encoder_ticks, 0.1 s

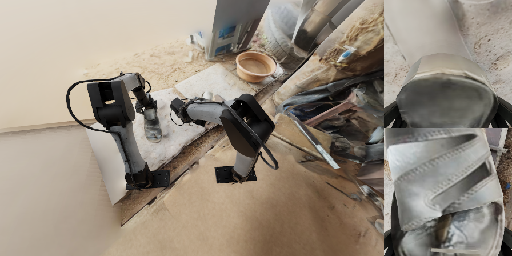R joints 42 113 70 -41 37 72, 339 -54 133, 47 -39 -79, -55 -83 9, 95. L joints 6 135 102 -65 2 -5, 411 262 86, -13 -5 -99, 20 -98 2, 81. Camera 11 23 714, 39 -5 -92, -6 -100 3
2528,3339,2848,1580,2471,2866,95,2119,3584,3213,1308,2072,1989,81

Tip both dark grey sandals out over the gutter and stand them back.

2464,3304,2878,1536,2477,2917,54,2059,3475,3102,1351,2058,1993,40
